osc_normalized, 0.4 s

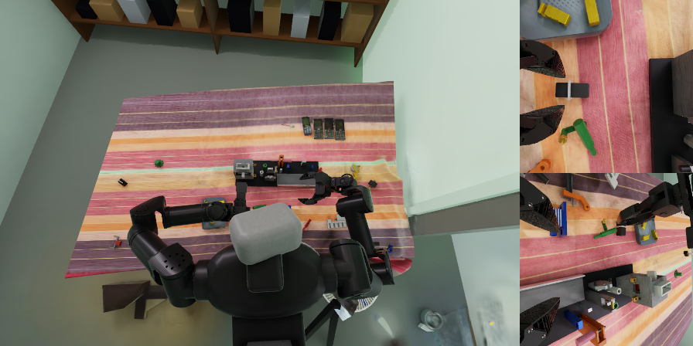R 337 -177 118, 13 71 -69, 98 -18 0, 92. L 249 89 32, 12 -2 -99, -11 -99 0, 41. Camera 66 0 1286, 30 0 -96, -5 -100 -2

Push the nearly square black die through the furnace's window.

[0.000, 0.000, 0.000, 0.000, 0.000, 0.000, -1.00, 0.002, -0.003, -0.062, 0.004, -0.004, -0.001, 1.00]
